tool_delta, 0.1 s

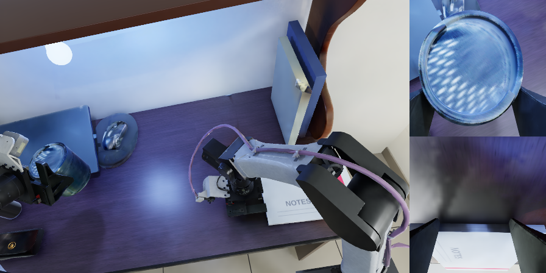R 51 724 250, 5 100 -1, -8 2 100, 87. L -435 510 249, 26 54 80, 95 -1 -30, 84. Camera 738, -12 84 54, 99 14 0

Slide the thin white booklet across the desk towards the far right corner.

R467504496499500498501 L500500500500500500483
